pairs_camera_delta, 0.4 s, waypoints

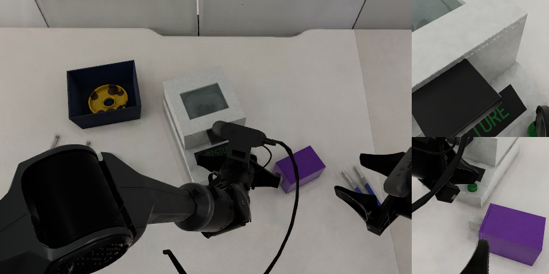R 240 65 618, -64 -27 72, 67 -65 36, 68. L 74 32 730, 24 -33 92, 95 27 -15, 0. Camera 713, 0 -49 -87

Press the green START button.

R: position x=+0 y=+0 z=+0 | L: position x=-1 y=+5 z=+9 rotation rx=-0.5 ry=+0.0 rz=-0.2
